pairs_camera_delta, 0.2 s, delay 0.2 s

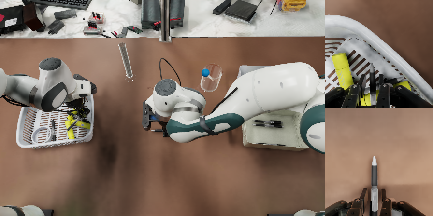R 18 100 997, 2 48 88, 0 -88 48, 27. L -374 27 1019, -1 50 86, 83 48 -27, 26. Camera 937, -2 -48 -88

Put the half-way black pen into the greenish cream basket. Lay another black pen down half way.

R: position x=+0 y=+0 z=+0 rotation rx=-0.4 ry=-0.3 rz=+0.1 grip=-27 | L: position x=+0 y=-1 z=-1 rotation rx=+0.1 ry=-0.1 rz=+0.1 grip=-26
